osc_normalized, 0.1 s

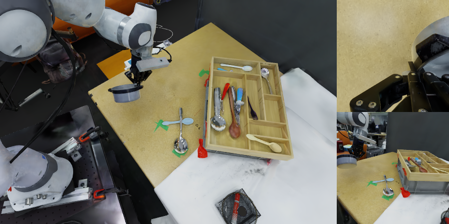R 435 236 91, -32 -21 -92, -93 -12 35, 6. Camera 348 -286 791, 20 42 -88, 90 -43 0

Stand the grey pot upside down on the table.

[-0.005, -0.033, -0.001, -0.183, -0.012, -0.048, 0.99]
